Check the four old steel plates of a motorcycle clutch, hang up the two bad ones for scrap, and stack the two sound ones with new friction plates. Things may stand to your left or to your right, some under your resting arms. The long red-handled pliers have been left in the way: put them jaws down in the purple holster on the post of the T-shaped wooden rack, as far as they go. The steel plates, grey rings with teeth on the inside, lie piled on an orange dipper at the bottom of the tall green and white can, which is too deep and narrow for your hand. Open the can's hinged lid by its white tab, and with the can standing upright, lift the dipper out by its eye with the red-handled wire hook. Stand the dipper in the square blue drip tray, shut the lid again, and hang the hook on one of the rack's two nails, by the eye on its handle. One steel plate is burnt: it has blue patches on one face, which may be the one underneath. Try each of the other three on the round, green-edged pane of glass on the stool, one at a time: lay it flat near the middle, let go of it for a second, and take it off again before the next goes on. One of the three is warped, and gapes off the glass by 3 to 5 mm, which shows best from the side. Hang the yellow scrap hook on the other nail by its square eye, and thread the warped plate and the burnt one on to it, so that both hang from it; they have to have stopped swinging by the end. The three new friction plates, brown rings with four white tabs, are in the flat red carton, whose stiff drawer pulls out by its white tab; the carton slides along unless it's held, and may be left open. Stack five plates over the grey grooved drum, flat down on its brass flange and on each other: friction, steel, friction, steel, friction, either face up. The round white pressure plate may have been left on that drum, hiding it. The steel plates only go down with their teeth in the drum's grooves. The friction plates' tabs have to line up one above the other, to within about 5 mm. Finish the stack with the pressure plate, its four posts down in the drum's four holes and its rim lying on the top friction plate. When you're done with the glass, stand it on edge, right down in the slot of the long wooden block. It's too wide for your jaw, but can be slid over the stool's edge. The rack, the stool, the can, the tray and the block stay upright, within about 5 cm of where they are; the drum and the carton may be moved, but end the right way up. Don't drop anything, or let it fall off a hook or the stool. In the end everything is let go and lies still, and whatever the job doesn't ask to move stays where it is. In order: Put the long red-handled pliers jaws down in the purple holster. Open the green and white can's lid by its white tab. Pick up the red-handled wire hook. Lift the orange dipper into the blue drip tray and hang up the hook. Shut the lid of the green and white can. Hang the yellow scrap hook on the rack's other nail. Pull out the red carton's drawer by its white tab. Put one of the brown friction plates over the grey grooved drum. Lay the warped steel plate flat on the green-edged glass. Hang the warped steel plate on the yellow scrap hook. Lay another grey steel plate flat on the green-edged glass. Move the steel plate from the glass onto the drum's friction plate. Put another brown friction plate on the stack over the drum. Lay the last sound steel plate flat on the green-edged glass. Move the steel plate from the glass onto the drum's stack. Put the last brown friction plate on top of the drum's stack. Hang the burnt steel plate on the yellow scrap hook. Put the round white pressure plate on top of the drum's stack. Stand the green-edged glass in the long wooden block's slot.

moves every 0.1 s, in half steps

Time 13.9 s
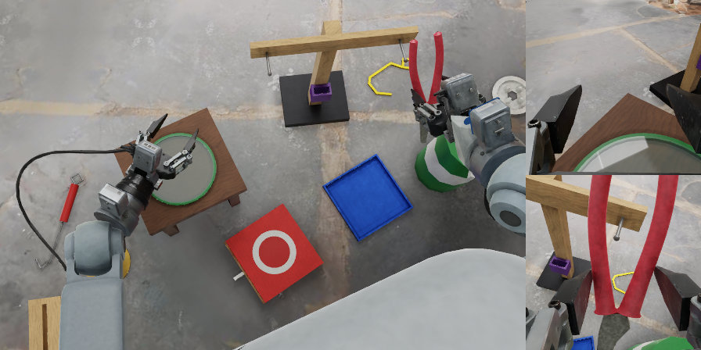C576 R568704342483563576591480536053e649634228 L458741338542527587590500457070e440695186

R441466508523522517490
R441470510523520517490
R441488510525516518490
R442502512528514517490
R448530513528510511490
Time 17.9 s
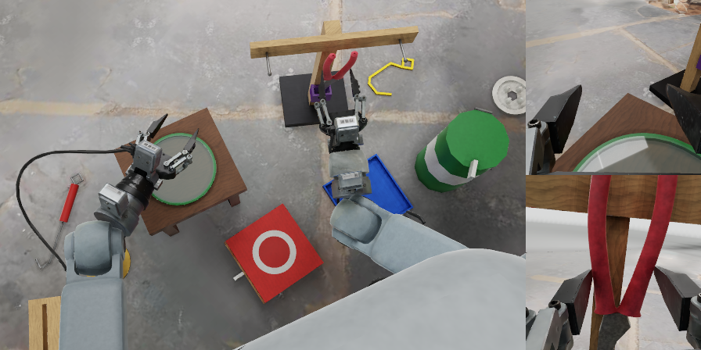C576 R534731362490489599598485509053e603693241 L458741338542527587590500457070e440695187

R499506504
R500512504
R501512503
R499516502
R499520502
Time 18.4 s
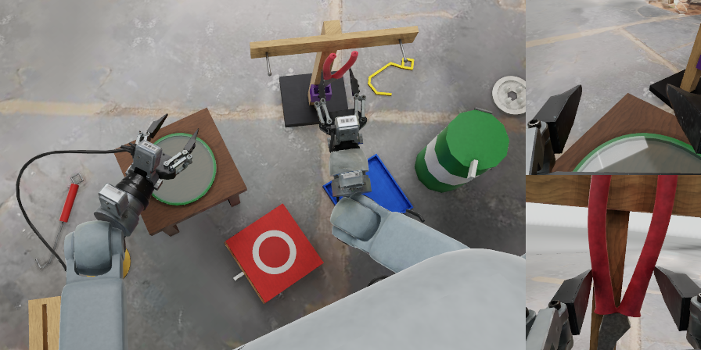C576 R534732363489488599599486509053e602693242 L458741338542527587590500457070e440695187

R497524501
R497526501
R495536502
R492548504
R492556505494498498490
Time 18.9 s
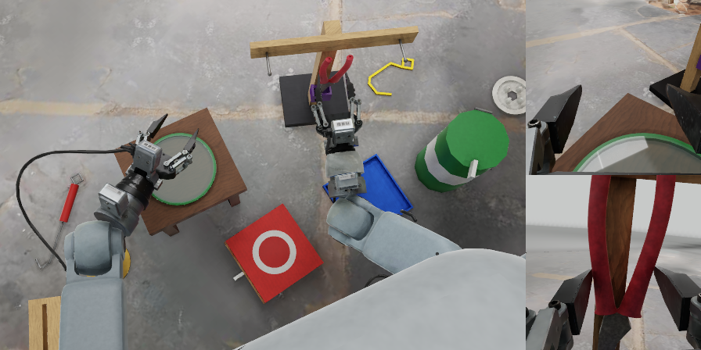C576 R533739364489487599599487509053e598695244 L458741338542527587590500457070e440695187

R491552507493498497490
R493542506493500497490
R494530504
R495526502494500500490
R497524501494500500490
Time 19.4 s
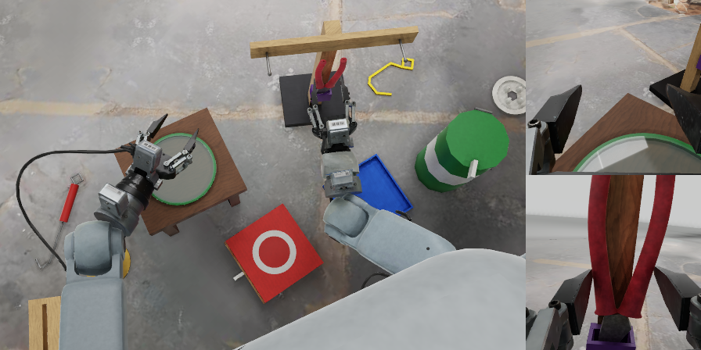C576 R531748366489493599599486510053e594697246 L458741338542527587590500457070e440695187

R496520500e501500515
R496516500496500499490e503498516
R497514501
R499516502496498499490
R499520502494498498490
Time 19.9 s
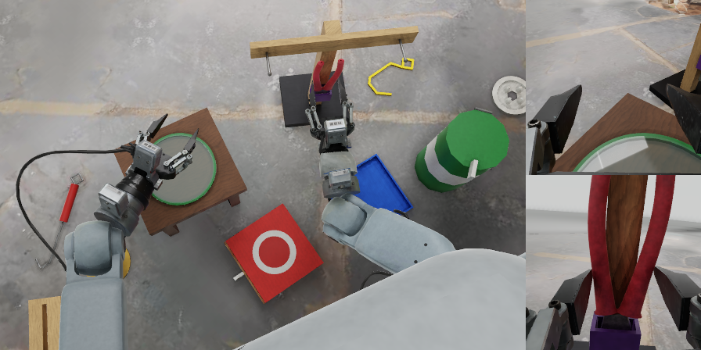C576 R531752366489496599599487510053e593697249 L458741338542527587590500457070e440695187

R498514499
R500508500
R500504500
hold
hold
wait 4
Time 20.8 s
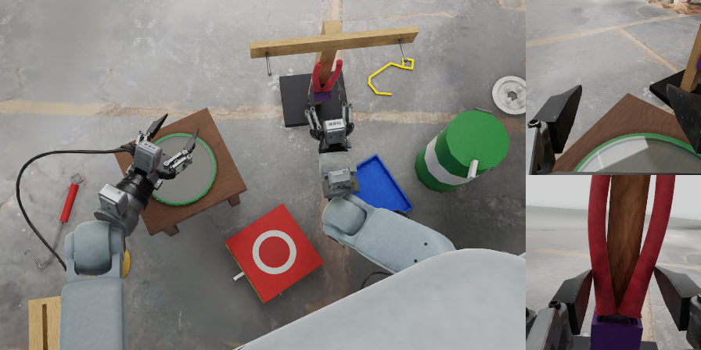C576 R530754367488498599598486511053e593697249 L458741338542527587590500457070e440695187

R500502500500500500525
R500502500500500500525
R501502498500500500522
R501504496498500499507
R501504496
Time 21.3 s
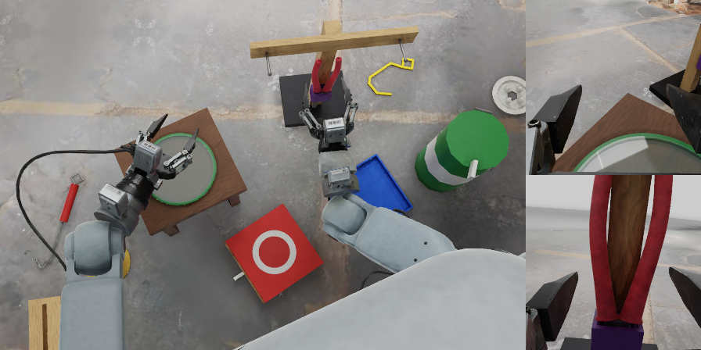C576 R530753367488497599598486511077e593697249 L458741338542527587590500457070e440695187

R501504496
R502506494
R504508495
R504508495
R502506494
R504506495
R504506495
R504506495
R502506494
R502508494
R501506496
R501504498
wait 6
R503502475 L483500489496498500500
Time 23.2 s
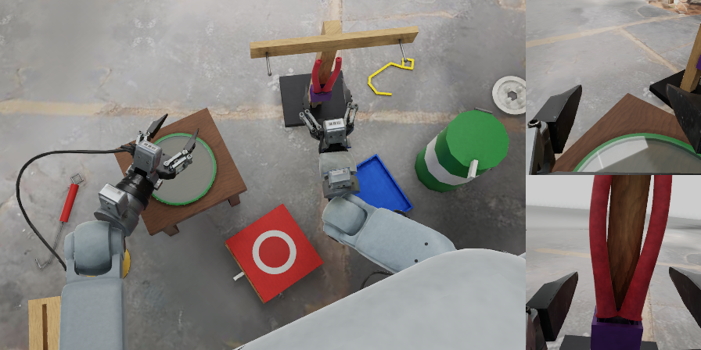C576 R531754366488498599598486511077e594696248 L457742338542527587590499457070e440695186

R506502451 L467502481489498502500
R513498437497502501500 L449500472485498505490
R521490439496504500500 L442496467483498506490
R530482454491508501480 L439498464480498507493
R537478465487512501480 L438496466480498507500
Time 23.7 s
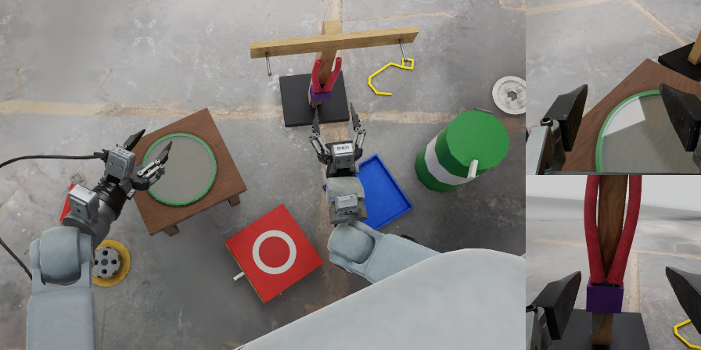C576 R536754352493504600599486508066e600694239 L444743330538543582591496459060e432690181

R538470472487512501486 L438496466481498506500
R526476482493508502500 L458496476488500504500
R532474482490510503481 L457500477487500506500
R547472477485514501482 L449504470483498506500
R554464471482514502487 L433498468480498507500
